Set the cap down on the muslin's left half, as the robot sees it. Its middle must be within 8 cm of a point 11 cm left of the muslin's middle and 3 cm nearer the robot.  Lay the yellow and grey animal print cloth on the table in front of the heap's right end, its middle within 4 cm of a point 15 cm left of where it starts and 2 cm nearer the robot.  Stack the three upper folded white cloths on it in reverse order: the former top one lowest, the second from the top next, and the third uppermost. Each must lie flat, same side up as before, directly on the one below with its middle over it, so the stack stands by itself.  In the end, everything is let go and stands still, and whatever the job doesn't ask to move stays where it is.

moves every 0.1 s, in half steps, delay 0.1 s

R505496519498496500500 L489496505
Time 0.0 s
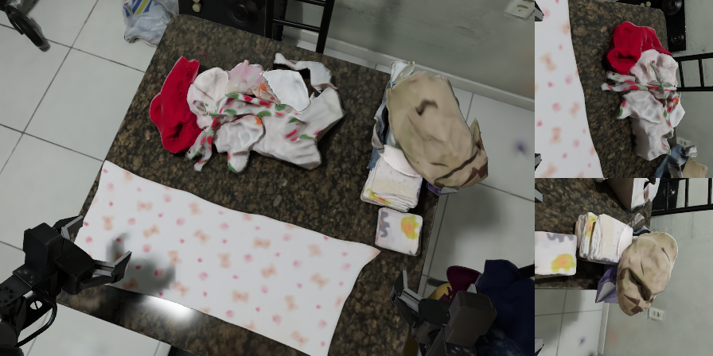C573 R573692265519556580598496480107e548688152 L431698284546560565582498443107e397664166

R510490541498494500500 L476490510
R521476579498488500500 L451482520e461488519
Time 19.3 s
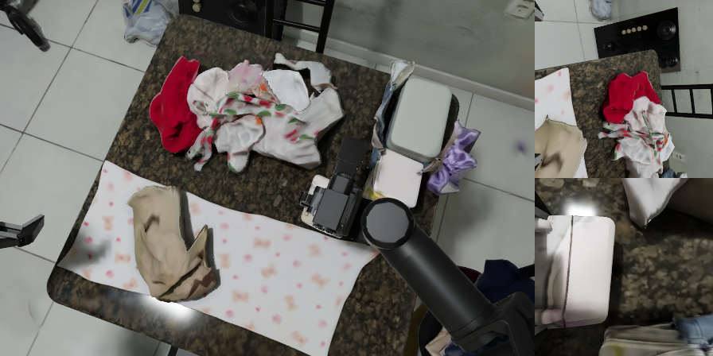C573 R532730300506598516593500463081e579660226 L396685298546560565582498443107e379659180

R500506500498500500526
R498500500500498500521
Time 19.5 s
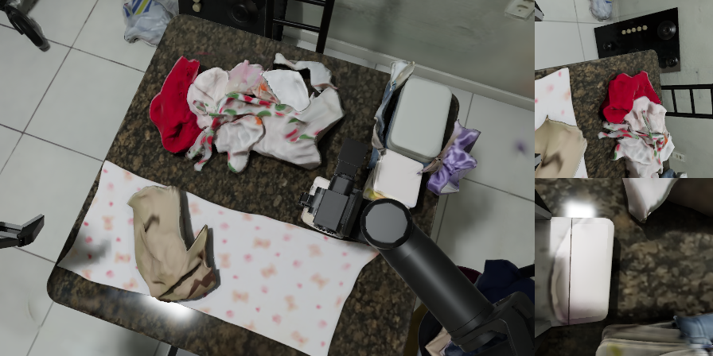C573 R533731300507598516593500463093e579661226 L396685298546560565582498443107e379659180

R498500500500498500506e503490505
hold
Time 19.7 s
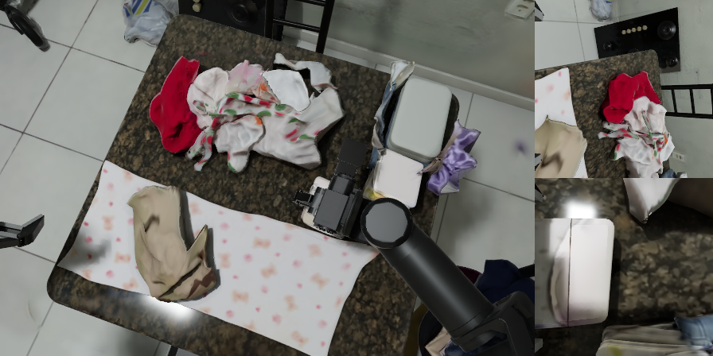C573 R532731300506599516593500463107e579660227 L396685298546560565582498443107e379659180

hold
hold
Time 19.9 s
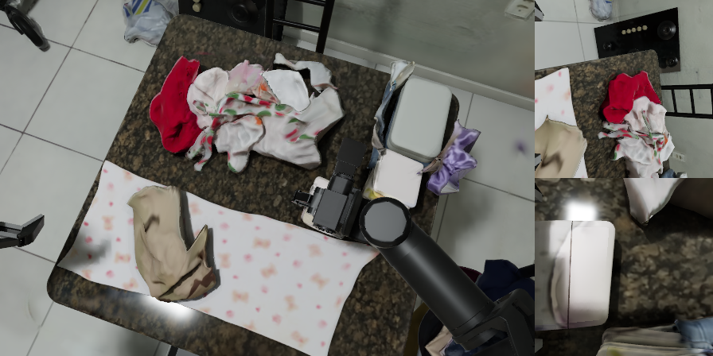C573 R532731300506599516593500464107e579660227 L396685298546560565582498443107e379659180

hold
hold
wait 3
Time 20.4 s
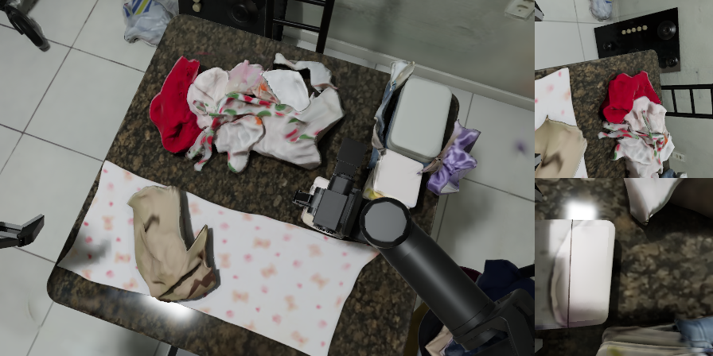C573 R532731300507599516593500464107e579659227 L396685298546560565582498443107e379659180

R507478503
R514458505
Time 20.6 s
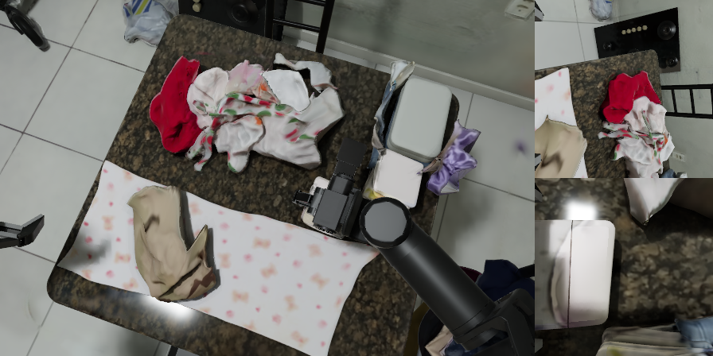C573 R533731300506599515593500464107e580659227 L396685298546560565582498443107e379659180

R547436518
R574426526
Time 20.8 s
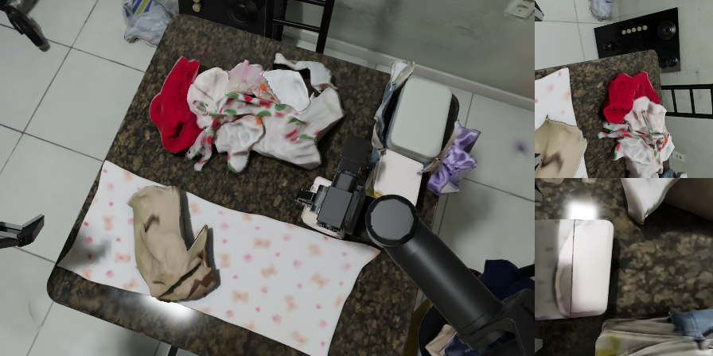C573 R535726300506599515593500464107e582657227 L396685298546560565582498443107e379659180

R605434535504500499500e548434503
R614448539e540432505
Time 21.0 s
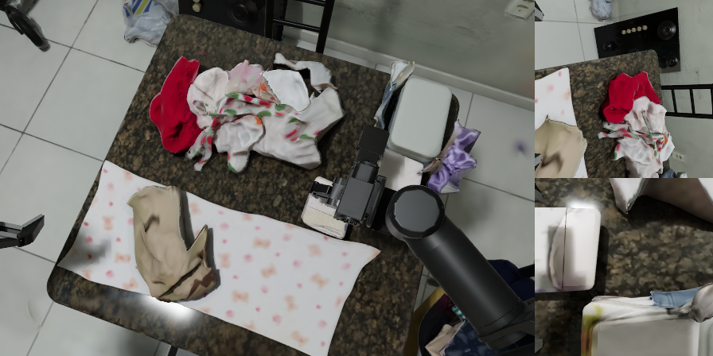C573 R544718304504599516594501465107e587651227 L396685298546560565582498443107e379659180

R617470534501500496489
R602486532500498498489
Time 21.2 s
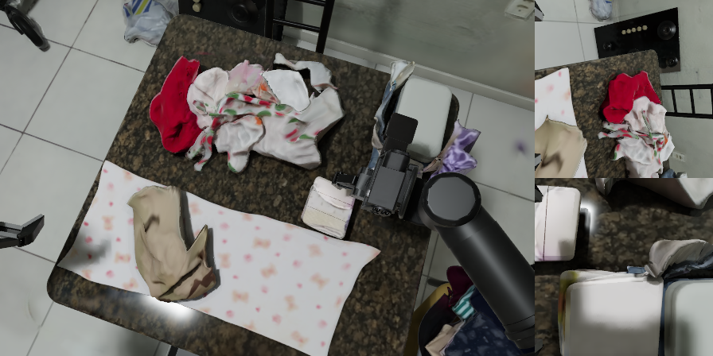C573 R553715306505598516594501465106e589646227 L396685298546560565582498443107e379659180

R575498521500500498488
R557500517500502498494
